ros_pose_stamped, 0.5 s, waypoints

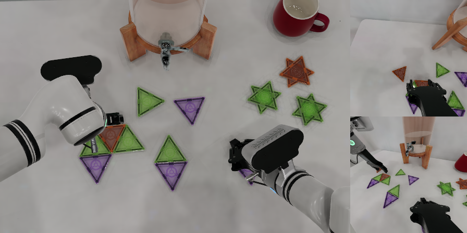R 332 -129 43, 54 32 -78, 42 -90 -8, 0. L 409 146 45, 21 4 -98, 5 -100 -4, 62. Camera 169 14 928, 26 -3 -97, -11 -99 0
right_pose: {position: {x: 0.3323, y: -0.1295, z: 0.0427}, orientation: {x: -0.923, y: -0.192, z: -0.315, w: 0.108}}
right_gripper: {position: 0.0000}
left_pose: {position: {x: 0.4090, y: 0.1462, z: 0.0452}, orientation: {x: -0.994, y: -0.022, z: -0.106, w: 0.020}}
left_gripper: {position: 0.0616}

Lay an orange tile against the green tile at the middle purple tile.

right_pose: {position: {x: 0.3789, y: -0.2359, z: 0.0324}, orientation: {x: -0.972, y: -0.112, z: -0.201, w: 0.048}}
left_pose: {position: {x: 0.4518, y: 0.2328, z: 0.0288}, orientation: {x: -0.991, y: 0.070, z: -0.111, w: -0.005}}
left_gripper: {position: 0.0620}
